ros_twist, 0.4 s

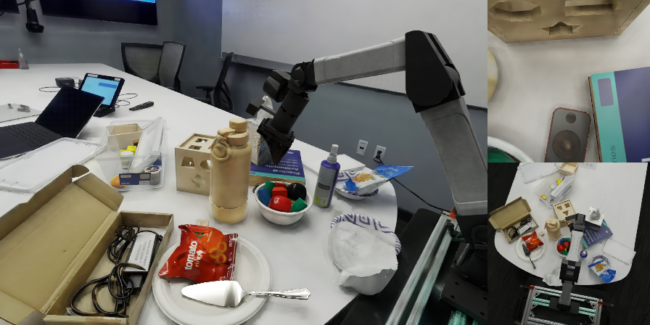R 472 16 114, 33 20 -92, 50 -86 0, 0. Camera 74 569 429, 62 -65 -44, -70 -71 7

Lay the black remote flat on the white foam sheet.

twist: {linear: {x: 0.043, y: 0.027, z: -0.099}, angular: {x: -0.07, y: 0.12, z: 0.06}}
gripper: {position: 0.000}
